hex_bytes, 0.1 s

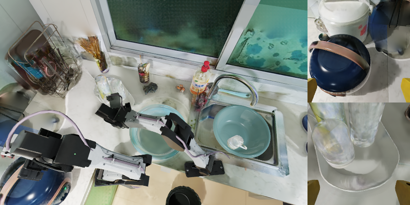R -205 843 440, -17 67 73, 97 -2 25, 83. L -400 577 131, -80 60 11, 13 0 99, 94. Camera 972, -1 87 49, 100 1 0

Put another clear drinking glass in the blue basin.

80C7A58268048148001B8800800800800800800000
